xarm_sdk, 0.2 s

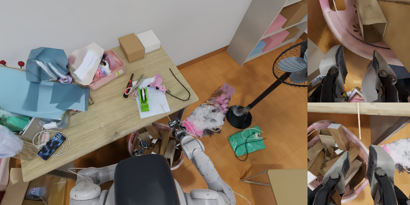R 427 -161 818, 72 29 -62, 47 -88 13, 25. L 304 100 530, 45 17 -87, -38 -85 -36, 41. Camera 48 -29 1874, 47 1 -89, 3 -100 0
right.set_servo_cartesian([427.0, -161.3, 817.7, 168.2, -50.4, 37.2])
right.set_gripper_position(171)
left.set_servo_cartesian([304.4, 99.5, 529.9, -157.4, -18.6, -31.5])
left.set_gripper_position(276)

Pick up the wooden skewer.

right.set_servo_cartesian([427.1, -161.1, 817.8, 168.2, -50.4, 37.2])
right.set_gripper_position(166)
left.set_servo_cartesian([301.4, 103.5, 505.5, -155.7, -16.5, -28.9])
left.set_gripper_position(267)
